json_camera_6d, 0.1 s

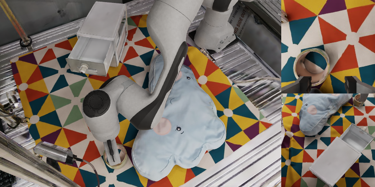R -109 164 763, -1 50 87, -30 -83 47, 45. Camera 869, 1 -50 -87
{"arm": {"position": [-0.109, 0.164, 0.763], "rotation": [-0.955, 0.255, -0.153, -0.298, -0.829, 0.474], "gripper": 0.045}}

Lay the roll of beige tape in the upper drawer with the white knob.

{"arm": {"position": [-0.109, 0.173, 0.783], "rotation": [-0.955, 0.256, -0.151, -0.297, -0.828, 0.475], "gripper": 0.046}}
